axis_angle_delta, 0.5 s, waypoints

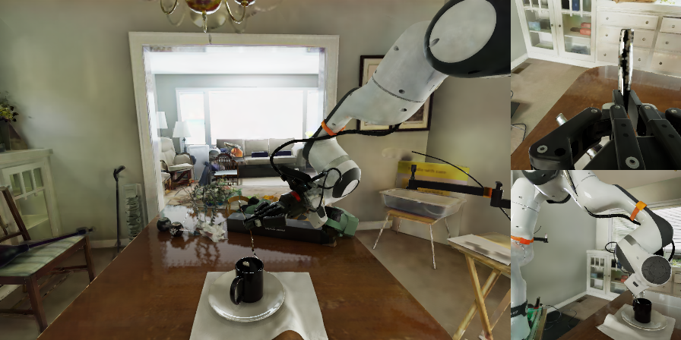R 588 -16 246, 47 85 -25, 87 -48 0, 11. Camera 197 445 514, 61 -77 -20, -78 -62 -1

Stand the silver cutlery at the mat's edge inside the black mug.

position: 0.6 -0.2 -3.9; rotation: 0.88 -0.47 -0.02 0.9; gripper: 0.0
